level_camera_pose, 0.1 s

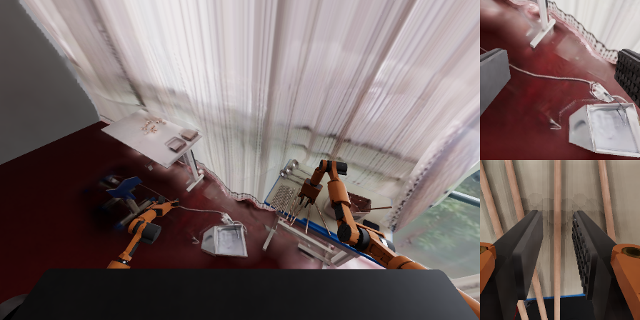R 364 850 496, 1 100 0, 77 0 -63, 21. L -398 812 499, -1 67 75, 100 0 2, 72. Base. Camera 883, 0 70 71, 100 1 0
R591712374501600500577500437021 L401703375499567575600500502072 B500500500

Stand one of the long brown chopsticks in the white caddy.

R591714374500600500577500437021
